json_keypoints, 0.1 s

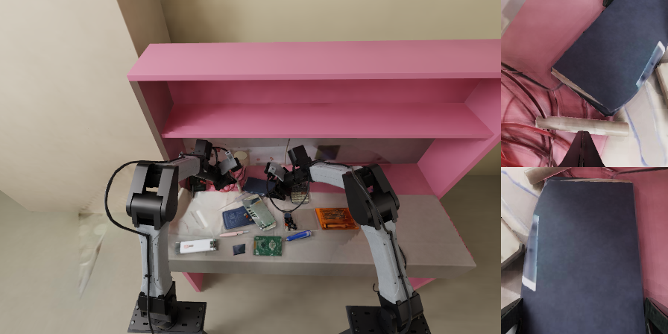R 458 3 14, 14 69 -70, 98 -21 -1, 77. L 466 152 47, 26 -63 -73, -92 -40 2, 0. Camera -118 50 801, 66 4 -75, 3 -100 -2
{"right": {"points": [440.7, -80.4, 98.4, 410.7, 13.3, 14.5, 505.1, -7.4, 13.3]}, "left": {"points": [434.0, 228.2, 134.9, 456.4, 148.4, 47.5, 474.7, 156.4, 47.1]}}

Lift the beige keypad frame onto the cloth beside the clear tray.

{"right": {"points": [463.9, -81.9, 97.1, 432.7, 10.6, 13.3, 524.3, -5.6, 12.9]}, "left": {"points": [434.1, 228.1, 134.9, 456.6, 148.3, 47.6, 475.1, 156.4, 47.3]}}
